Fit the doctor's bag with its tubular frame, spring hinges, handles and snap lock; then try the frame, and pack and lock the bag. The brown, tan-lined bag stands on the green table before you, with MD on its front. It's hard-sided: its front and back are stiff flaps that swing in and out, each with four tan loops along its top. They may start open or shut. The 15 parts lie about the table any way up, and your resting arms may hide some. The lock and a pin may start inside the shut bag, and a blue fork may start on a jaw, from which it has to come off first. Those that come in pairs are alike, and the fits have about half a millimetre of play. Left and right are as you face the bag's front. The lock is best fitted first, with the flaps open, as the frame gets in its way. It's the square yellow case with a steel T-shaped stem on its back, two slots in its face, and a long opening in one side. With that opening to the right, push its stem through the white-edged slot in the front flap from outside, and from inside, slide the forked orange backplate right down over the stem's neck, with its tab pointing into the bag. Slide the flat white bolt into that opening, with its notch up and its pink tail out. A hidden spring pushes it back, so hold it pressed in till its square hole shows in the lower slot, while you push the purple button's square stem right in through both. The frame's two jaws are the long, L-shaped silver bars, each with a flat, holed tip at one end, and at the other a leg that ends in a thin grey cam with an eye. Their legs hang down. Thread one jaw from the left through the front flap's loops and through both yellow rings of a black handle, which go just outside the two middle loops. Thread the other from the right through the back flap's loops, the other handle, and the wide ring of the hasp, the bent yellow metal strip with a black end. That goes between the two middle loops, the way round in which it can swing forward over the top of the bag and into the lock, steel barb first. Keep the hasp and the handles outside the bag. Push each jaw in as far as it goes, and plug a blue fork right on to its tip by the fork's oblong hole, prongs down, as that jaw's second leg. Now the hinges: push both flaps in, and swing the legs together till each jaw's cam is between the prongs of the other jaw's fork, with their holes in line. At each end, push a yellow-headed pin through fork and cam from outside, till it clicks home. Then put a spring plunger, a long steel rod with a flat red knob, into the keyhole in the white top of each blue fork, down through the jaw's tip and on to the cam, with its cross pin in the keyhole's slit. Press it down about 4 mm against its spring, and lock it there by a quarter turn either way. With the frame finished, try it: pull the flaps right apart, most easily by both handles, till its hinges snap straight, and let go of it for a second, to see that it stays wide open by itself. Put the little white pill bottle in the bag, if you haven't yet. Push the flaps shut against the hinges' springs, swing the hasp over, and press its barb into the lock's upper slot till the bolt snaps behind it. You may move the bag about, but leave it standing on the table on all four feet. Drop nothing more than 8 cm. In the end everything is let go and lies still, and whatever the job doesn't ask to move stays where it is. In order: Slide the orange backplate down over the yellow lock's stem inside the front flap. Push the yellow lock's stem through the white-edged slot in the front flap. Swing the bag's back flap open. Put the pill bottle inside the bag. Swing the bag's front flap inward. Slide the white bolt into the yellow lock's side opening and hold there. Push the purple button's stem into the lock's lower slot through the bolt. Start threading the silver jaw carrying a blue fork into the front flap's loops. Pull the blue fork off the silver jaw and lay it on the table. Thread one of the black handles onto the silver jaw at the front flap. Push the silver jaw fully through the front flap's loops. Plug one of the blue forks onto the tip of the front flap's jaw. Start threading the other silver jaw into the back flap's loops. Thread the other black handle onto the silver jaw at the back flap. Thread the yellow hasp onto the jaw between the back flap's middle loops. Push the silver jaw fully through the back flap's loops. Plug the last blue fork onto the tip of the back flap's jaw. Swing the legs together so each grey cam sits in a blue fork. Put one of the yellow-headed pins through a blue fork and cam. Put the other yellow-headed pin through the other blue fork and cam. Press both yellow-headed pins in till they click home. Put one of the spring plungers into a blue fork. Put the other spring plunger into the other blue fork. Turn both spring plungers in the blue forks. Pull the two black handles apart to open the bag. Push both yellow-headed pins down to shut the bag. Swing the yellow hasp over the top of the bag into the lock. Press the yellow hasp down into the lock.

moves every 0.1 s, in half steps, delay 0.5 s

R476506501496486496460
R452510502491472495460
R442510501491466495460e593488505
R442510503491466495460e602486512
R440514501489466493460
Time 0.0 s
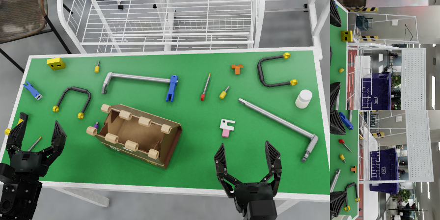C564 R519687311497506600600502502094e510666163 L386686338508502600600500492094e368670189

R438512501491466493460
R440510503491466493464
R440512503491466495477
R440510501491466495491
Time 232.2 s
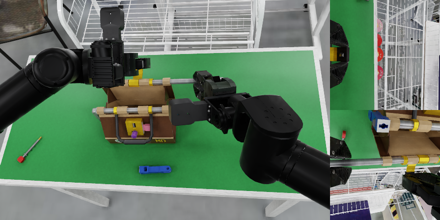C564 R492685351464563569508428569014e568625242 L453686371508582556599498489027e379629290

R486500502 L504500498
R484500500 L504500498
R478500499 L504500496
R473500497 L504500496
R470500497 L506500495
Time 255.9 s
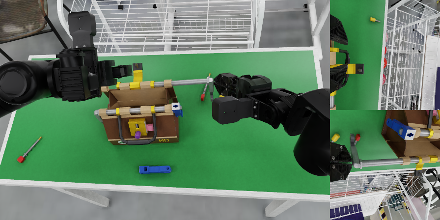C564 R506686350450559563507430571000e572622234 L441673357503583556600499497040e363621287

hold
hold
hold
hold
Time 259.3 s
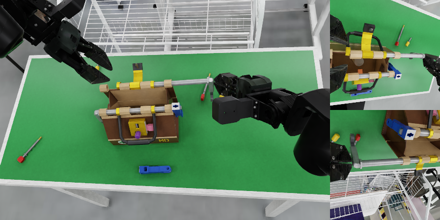C564 R506686350450559563507430571000e572622234 L437674353552583477496475403040e369603292

L506518497
L509532495
L509530493
L509522493
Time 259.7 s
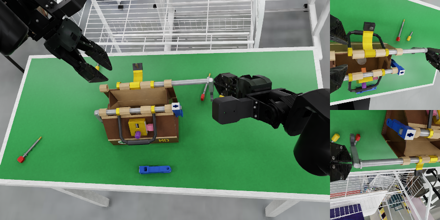C564 R506686350450559563507430571000e572622234 L437674353551582473491474404040e373606293

L508520497
L507520495
L506518497
L506516497
L504510498
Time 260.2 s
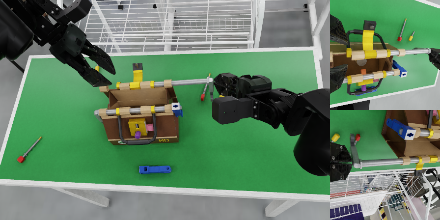C564 R506686350450559563507430571000e572622234 L438679353551582474492474404040e373608293

L504510498498500500500
L504512500
L504512498
L500508498
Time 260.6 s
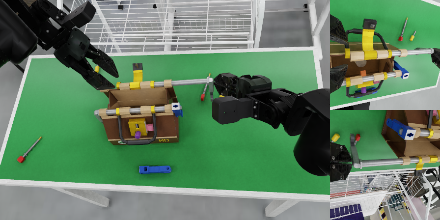C564 R506686350450559563507430571000e572622234 L439683352551582473491474404040e374610293

hold
L500502500500500500460
L500502500500500500460
L500502500500500500470
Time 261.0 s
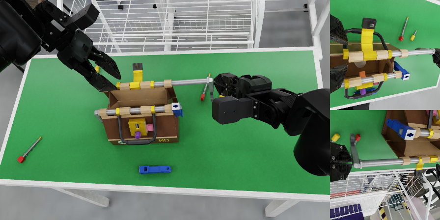C564 R506686350450559563507430571000e572622234 L440684352551582473491474404040e375611293

L500502498500500500481
L500502498500500500481
L500502498500500500481
hold
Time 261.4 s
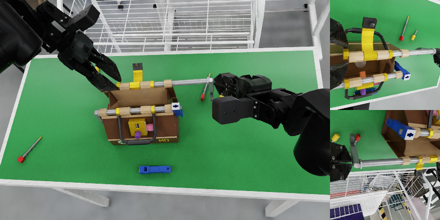C564 R506686350450559563507430571000e572622234 L440685352551582473491473404025e375611293

hold
hold
hold
L500494498504498502490
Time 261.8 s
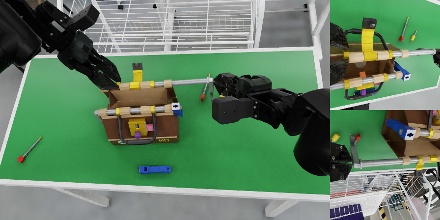C564 R506686350450559563507430571000e572622234 L440685352551582473491474404020e374611293

L500486498510496501490
L500486496512496501490
L502490496514496500490
L502492496514496500490
L502492496514496502490
L502492496514496502490
L502494496516498500490
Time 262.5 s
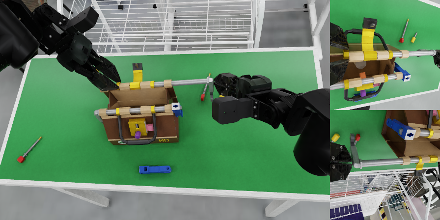C564 R506686350450559563507430571000e572622234 L440685351551583478493478403020e370610292

L500498498510498499490
L500502498
hold
hold
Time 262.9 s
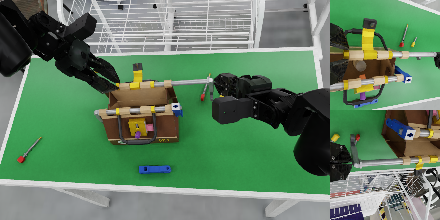C564 R506686350450559563507430571000e572622234 L440684351550586489497489401020e363608289

hold
hold
hold
hold
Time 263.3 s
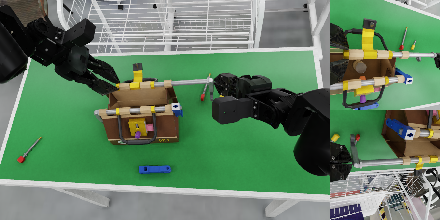C564 R506686350450559563507430571000e572622234 L440684350550586493498494400020e360608288

R494500499
R488500499
R484500500
R480500500
R482500500
R480500500
R482500500
R482500500
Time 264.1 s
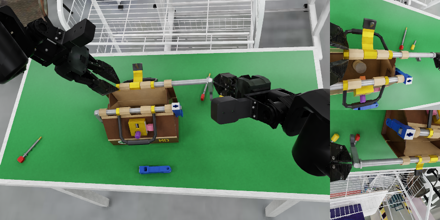C564 R505686350450559563507430571000e572623234 L440684350550586493498494400020e360608288

R484500500
R484500500
R484502500
R482502500
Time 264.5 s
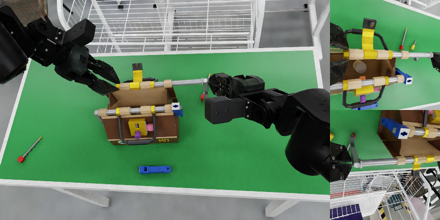C564 R502686350450559563507430571000e572623236 L440684350550586493498493400020e360608288

R484502500
R484500498
R484500500
R488502499
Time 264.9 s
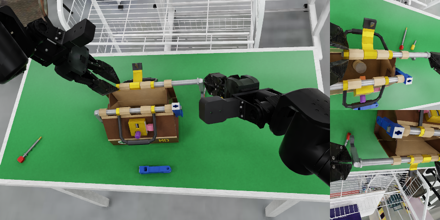C564 R499686351450559563507430571000e571624237 L440684350550586493498493400020e360608288

R490502499
R490502499
R490502499
R496502498
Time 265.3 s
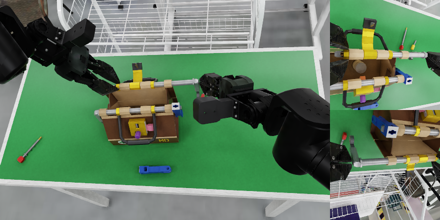C564 R496686351450559563507430571000e570624238 L440684350550586493498493400020e360608288

hold
hold
hold
hold
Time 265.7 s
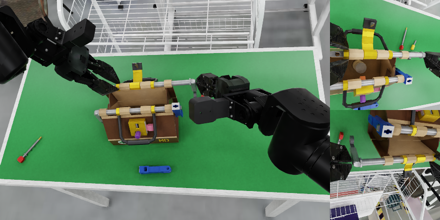C564 R494686351450559563507430571000e570625239 L440684350550586494498494400020e360608288

hold
hold
L500500500500500500514
L500500500500500500514
L500500500500500500513
L500500500500500500506
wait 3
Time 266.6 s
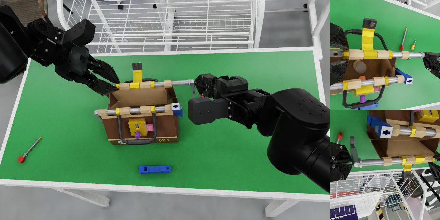C564 R494686351450559563507430571000e570625239 L440684350550586494498493400024e360608288

R490500501 L492470499
R482500500 L484442498
R478498499 L484440504
R478498499 L497472472503500494508
